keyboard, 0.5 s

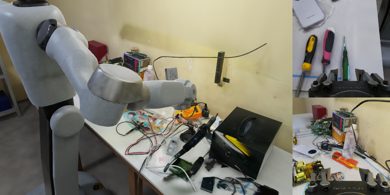R 52 470 917, -21 41 89, 97 0 24, 60. L -519 602 1324, 30 90 -31, -72 0 -69, 37. Camera 684, 0 49 87, 100 0 0

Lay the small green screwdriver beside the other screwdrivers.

esc
